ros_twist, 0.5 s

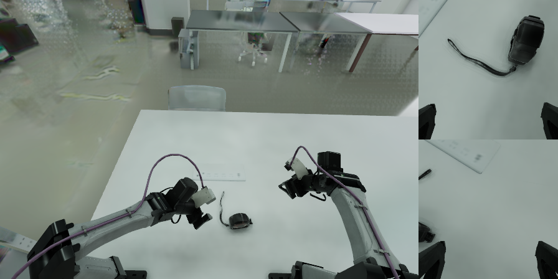R 313 -322 227, 50 32 -81, 55 -84 1, 75. L 229 19 157, 28 -60 -75, -89 -46 4, 90. Camera -70 12 869, 69 -1 -72, 1 -100 2

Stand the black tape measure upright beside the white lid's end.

right_twist: {linear: {x: 0.009, y: 0.017, z: -0.024}, angular: {x: 0.02, y: -0.03, z: 0.18}}
right_gripper: {position: 0.068}
left_twist: {linear: {x: -0.023, y: -0.102, z: -0.060}, angular: {x: 0.01, y: -0.02, z: -0.33}}
left_gripper: {position: 0.090}
